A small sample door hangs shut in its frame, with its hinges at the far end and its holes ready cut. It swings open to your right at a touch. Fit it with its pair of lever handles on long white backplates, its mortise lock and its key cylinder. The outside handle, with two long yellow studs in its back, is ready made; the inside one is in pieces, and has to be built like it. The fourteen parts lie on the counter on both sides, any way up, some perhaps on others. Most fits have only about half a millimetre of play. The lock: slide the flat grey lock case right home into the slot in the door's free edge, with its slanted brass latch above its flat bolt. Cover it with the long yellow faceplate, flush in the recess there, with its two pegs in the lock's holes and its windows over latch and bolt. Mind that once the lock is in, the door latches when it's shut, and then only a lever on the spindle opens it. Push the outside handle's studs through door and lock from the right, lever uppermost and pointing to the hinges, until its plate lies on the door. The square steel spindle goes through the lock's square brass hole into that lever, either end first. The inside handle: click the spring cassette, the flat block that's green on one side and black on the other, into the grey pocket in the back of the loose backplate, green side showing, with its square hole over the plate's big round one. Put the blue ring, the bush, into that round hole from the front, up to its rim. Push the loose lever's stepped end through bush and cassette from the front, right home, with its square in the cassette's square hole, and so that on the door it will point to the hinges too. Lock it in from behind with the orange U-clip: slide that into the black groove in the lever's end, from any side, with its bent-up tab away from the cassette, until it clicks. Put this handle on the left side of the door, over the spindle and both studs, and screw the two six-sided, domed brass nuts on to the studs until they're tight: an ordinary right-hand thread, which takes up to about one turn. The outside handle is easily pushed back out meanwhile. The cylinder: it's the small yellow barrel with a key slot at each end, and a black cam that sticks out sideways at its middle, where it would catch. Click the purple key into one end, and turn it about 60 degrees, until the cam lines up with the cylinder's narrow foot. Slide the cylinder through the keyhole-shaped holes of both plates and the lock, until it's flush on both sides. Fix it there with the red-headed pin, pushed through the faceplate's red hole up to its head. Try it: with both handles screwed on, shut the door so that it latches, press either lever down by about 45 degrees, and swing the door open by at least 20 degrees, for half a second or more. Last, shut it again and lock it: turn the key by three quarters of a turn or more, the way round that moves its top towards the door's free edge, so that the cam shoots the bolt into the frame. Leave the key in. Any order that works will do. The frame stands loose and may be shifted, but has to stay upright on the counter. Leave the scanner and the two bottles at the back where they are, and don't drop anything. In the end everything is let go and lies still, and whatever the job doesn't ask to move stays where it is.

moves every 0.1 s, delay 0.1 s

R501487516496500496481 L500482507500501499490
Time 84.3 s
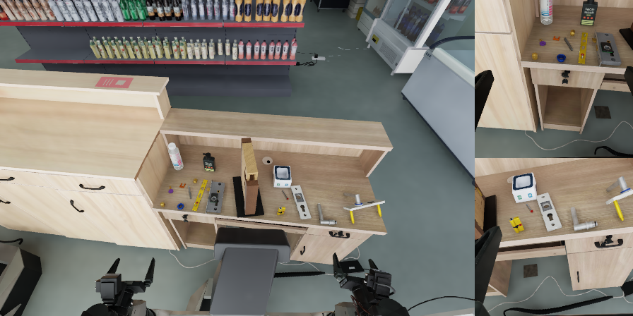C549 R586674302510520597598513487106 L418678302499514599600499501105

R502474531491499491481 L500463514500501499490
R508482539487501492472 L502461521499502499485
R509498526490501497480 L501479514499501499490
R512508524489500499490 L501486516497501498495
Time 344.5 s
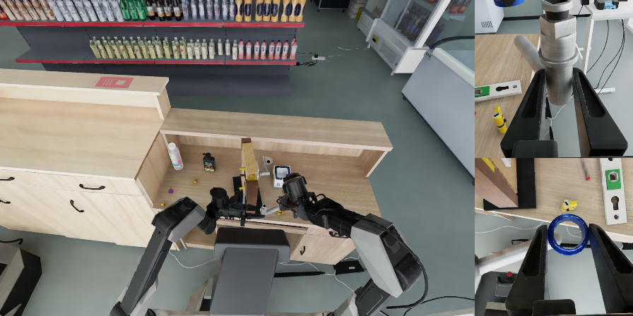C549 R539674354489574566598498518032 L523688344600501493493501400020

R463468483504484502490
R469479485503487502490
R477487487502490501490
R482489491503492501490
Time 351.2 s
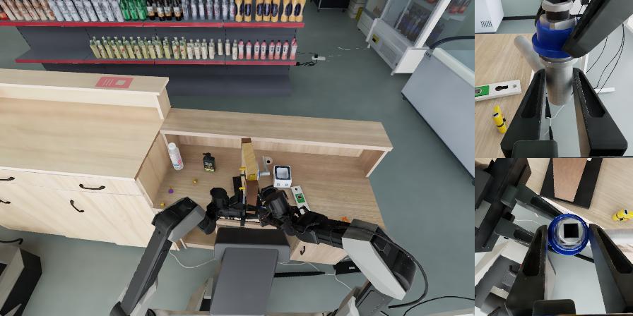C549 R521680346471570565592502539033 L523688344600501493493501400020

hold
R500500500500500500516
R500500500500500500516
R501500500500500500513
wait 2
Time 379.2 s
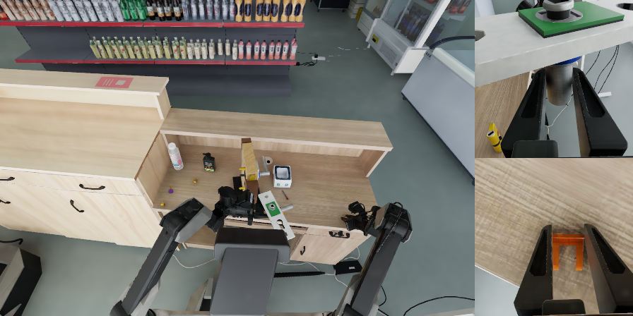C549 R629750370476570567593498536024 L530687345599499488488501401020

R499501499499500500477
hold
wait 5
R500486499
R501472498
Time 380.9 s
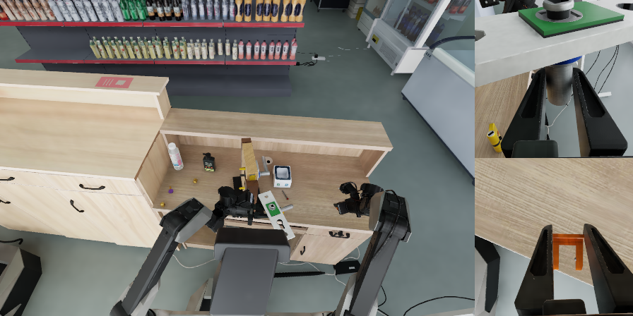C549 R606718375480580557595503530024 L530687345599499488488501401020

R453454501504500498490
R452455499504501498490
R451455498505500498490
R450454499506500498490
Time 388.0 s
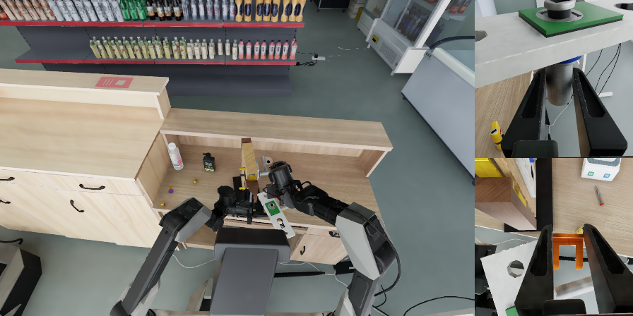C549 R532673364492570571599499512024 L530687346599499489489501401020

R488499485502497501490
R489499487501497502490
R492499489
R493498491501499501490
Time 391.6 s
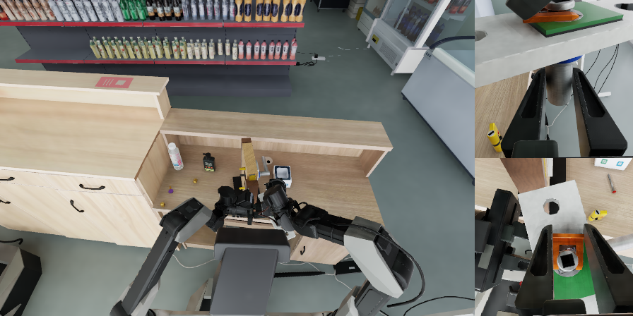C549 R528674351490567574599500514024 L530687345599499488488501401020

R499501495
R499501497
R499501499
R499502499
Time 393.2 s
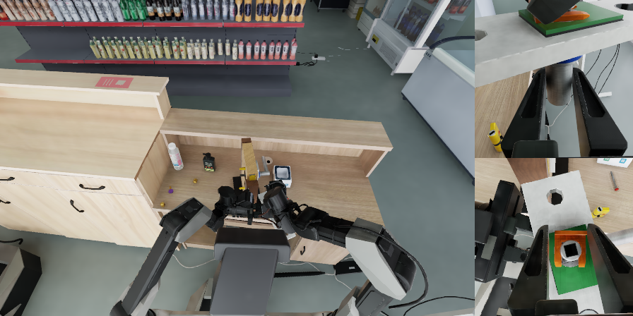C549 R528675349488568573599500516038 L530687345599499489489501401020

R502499502
R502498502
R501498502
R500498502
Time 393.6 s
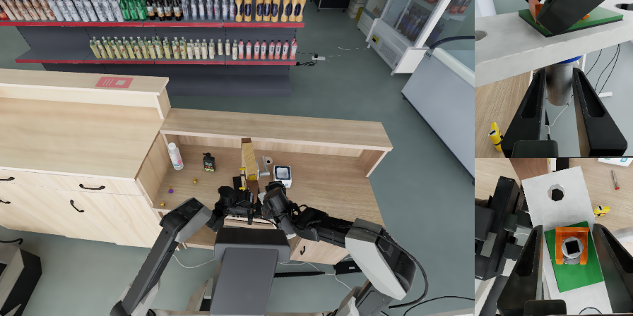C549 R528675349488568573599500516039 L530687345599499489489501401020

R501491497
R502483493
R504474488500500500500
R505470484499499499500
R512480479496496495509 L508495495508499500490
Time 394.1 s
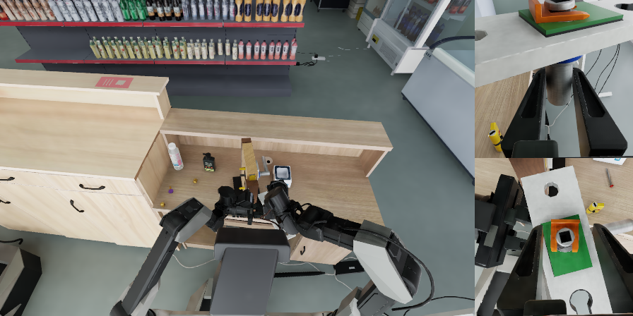C549 R530668344490570570598497517041 L530687345599499490490503401020

R518490476493493492509 L517489491515497499490
R522497474491492490512 L522486486517497499490
R522497475492493490508 L523487484517498499490
R513496485496496494500 L514493490510499499490
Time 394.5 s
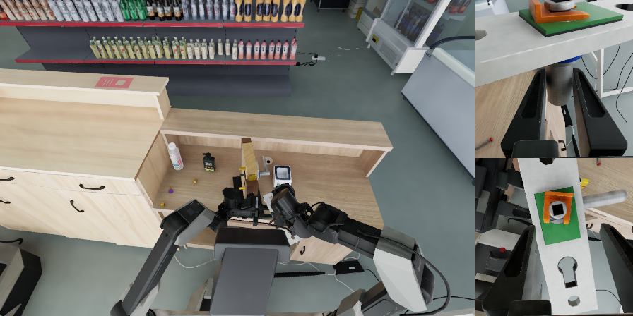C549 R538667334495579561595485527054 L537684341600499494494524403020

R510497487496496496507 L512494492509499499490
R512499486495495494506 L513494493511498500490
R513499486495495494500 L513493492510499500490
R508498490497497497500 L510494492507500499490
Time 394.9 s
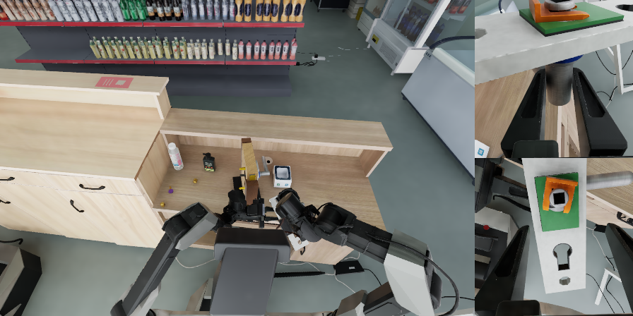C549 R542667330498583555592480533060 L541682339600500495496536407020

R507499493498498498509 L509495495506499499490
R507501494498498497509 L508496497506498499490
R507502494498498497505 L508496495506499499490
R506503494497498497500 L507497495505500500490
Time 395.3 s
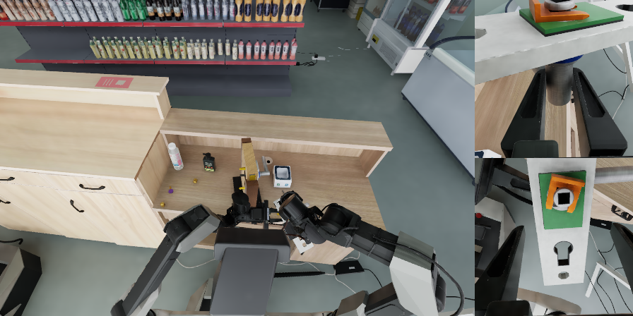C549 R545667327499585553590478536068 L544681337600499497498543410020

R507503494497499497500 L507497496505499500490
R507503495498499497500 L507497496505499500490
R506503496498499498500 L507497495505500499490
R505502497 L505497497503500499490
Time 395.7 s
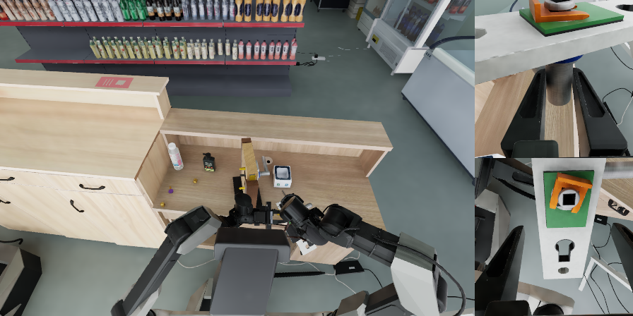C549 R546669325501587550589476539068 L546680336600499497498549413020

R503501499 L502499499
hold
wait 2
R500506503501500501500
R499510507502500503500
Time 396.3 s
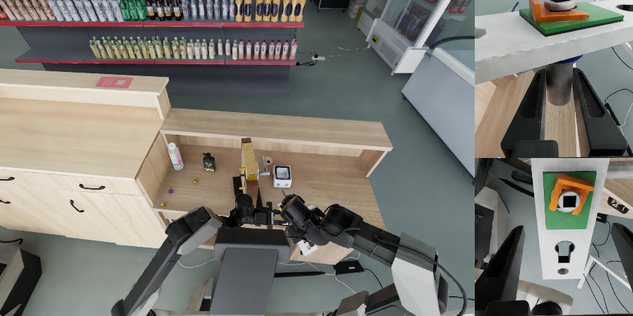C549 R547670326500586550589477540068 L546679336600498498499550413020

R500509506502501502500
R501507504
R500507504
R500508505
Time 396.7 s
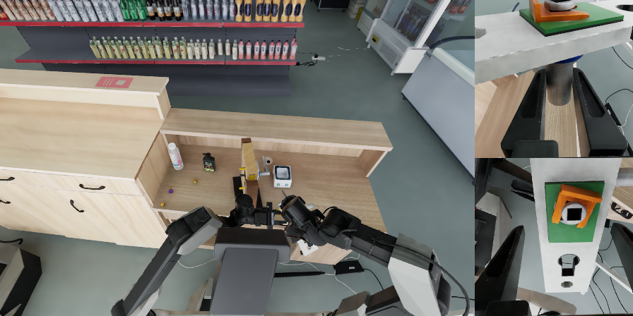C549 R546673328499586552589477539068 L547679336600498498499550413020

R500506503
R500506503
R500507504
R500508504
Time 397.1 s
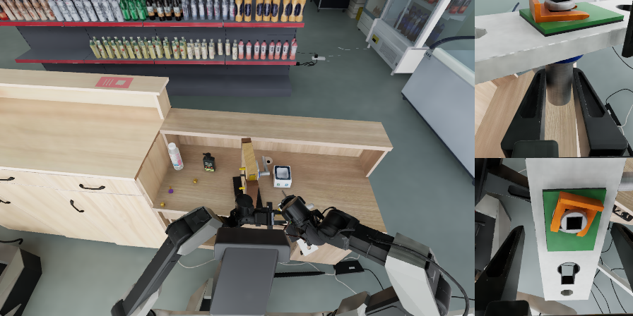C549 R547675329499585552590477538068 L547679336600498498499550413020

R500507503
R500505502
R500503501
R500502500499500500480
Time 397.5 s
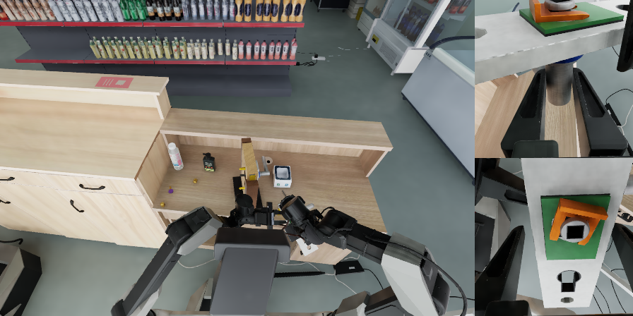C549 R547676330499586552590477538064 L547679336600498498499550413020

R499501500499500500480
R500501500500500500489
hold
hold
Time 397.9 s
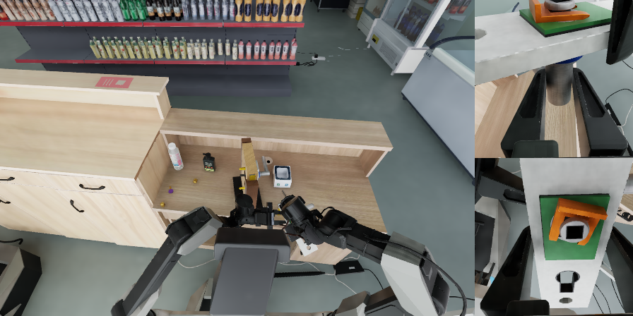C549 R547677329500586551590477538052 L547680336600499498499550413020

hold
R499500500500500500460
hold
hold
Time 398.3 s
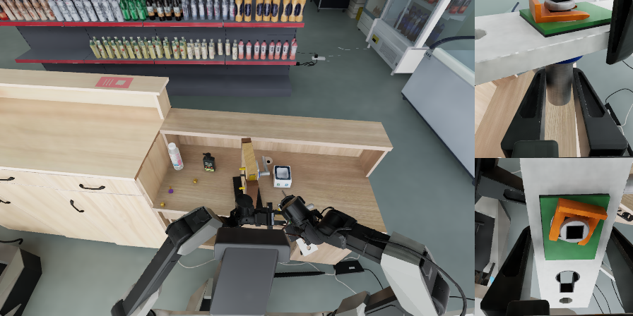C549 R547677330500586551590477538052 L547680336600499498499550413020

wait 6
L500499500500500500508
hold
L500499500500500500515
L500499500500500500515
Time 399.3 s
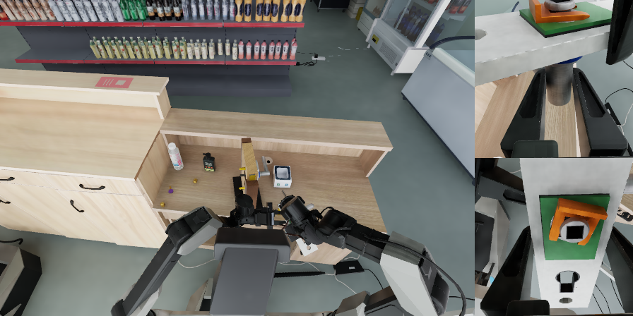C549 R547677330500586551589477538052 L547679336600498498499550414025

L500503500500500501508
R501498500 L500508500
R500498500 L500508500
R500498500 L500506500
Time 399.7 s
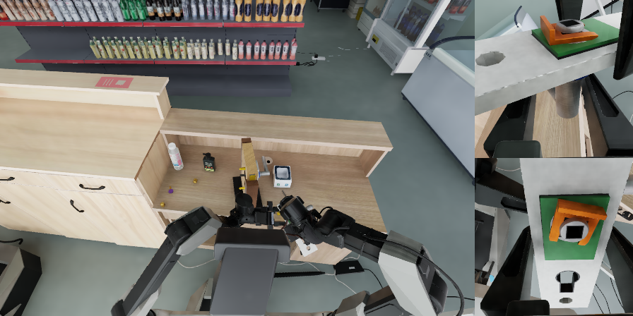C549 R547678329500586550589477539052 L547678336600497498499551414034

R500498501 L489506501
R500498501 L477505502
L470501502495499500500
L467497505490497500500
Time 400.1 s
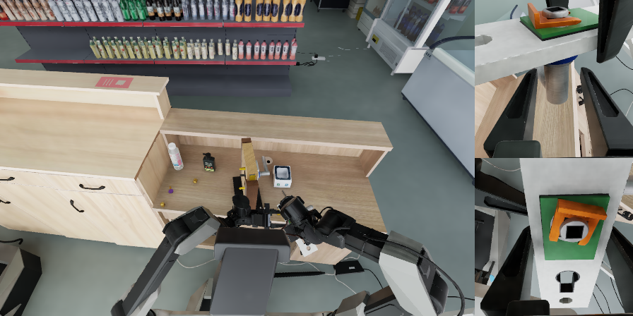C549 R547677329500586551589477539052 L541679335600498497499549413034

L476494503486496500500
L484493503483496499500
L488492502482496499500
L488493502483496499500
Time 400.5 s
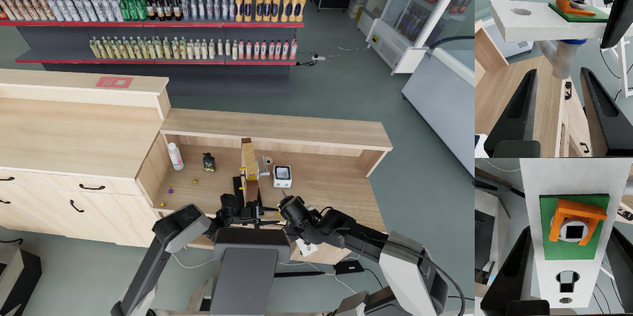C549 R547677329500586551589477539052 L533677337600498503503527404034

L487492503483496498500
L487493503482496498500
R494497502505494503490 L487493502482496498500
R488494505511489505490 L487492502483496498500
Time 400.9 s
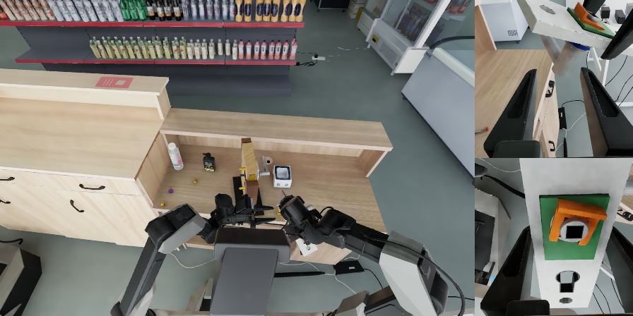C549 R545677330497585553588478541052 L529674338600498509509500400034

R489494505513488506490 L487492502483496497500
R490495504512488506490 L487492502483496497500
R490496504512489506490 L487494501483496497500
R490496505512489506490 L487493501483496496500
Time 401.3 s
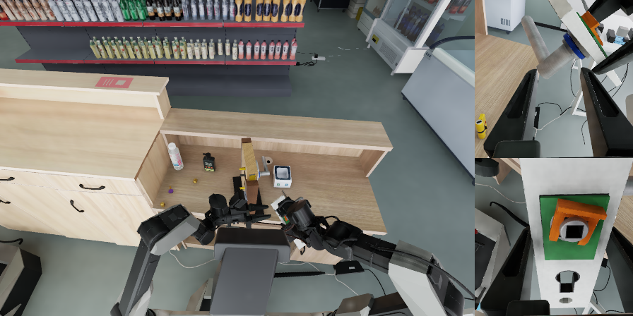C549 R539674334477571567581475554052 L524670339599497516514471405034

R490496505512488506490 L487494501483497496500
R490496505512489506490 L487494501483497496500
R490496506512489506490 L486493501482496496500
R489497506512488506490 L486493501483496496500
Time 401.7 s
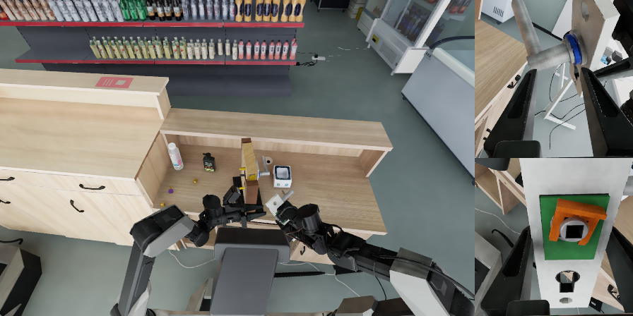C549 R534671336459555573572471563052 L519668339598497521516447417034

R490498507512489506490 L486493501483496495500
R490499507512489506490 L486494500483496495500
R489500507511489505490 L486495500483496495500
R489501507511489505490 L486494500483496494500
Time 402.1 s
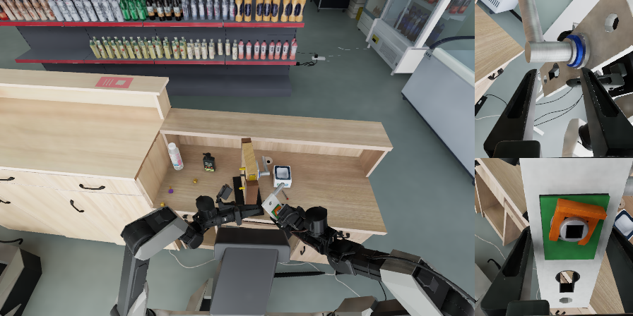C549 R528668339442537572563465569052 L514665340596497527516426434034

R488501507511489505490 L485494500484497494500
R489502508511489504490 L485495499484497494500
R488502508511488504490 L485495499483496494500
R488502508511489505490 L486495499483496494500
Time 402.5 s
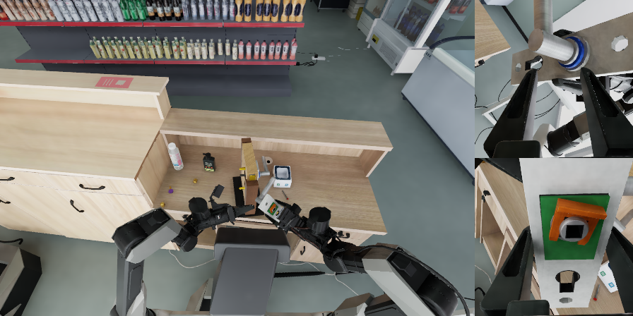C549 R524666341428521567555457572052 L510664340595497532513413453034

R488503508511489505490 L486495499484497493500
R488504508510488504490 L485495499484497493500
R493507507505494502490 L485497499484496493500
R499508505 L485496498484496493500
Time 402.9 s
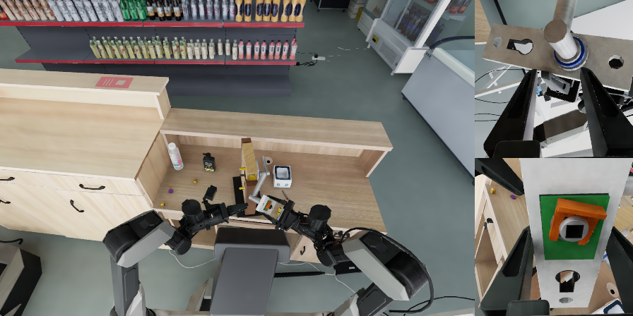C549 R519665343419506558548450572052 L504662340593496537506403476034

R500505501 L487496498484496493500
R500502500 L488495499484496492500
L497497502490498495500
L505500504496499498500
